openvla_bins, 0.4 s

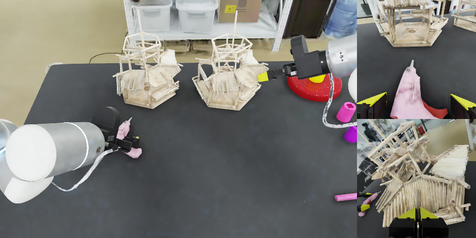R 251 -121 880, -80 16 57, 56 -11 82, 3. L -164 54 860, 26 -2 96, 94 25 -25, 84. Camera 690, -2 -67 -74

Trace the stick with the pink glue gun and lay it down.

128 128 128 126 128 123 0 128 128 128 128 128 128 255
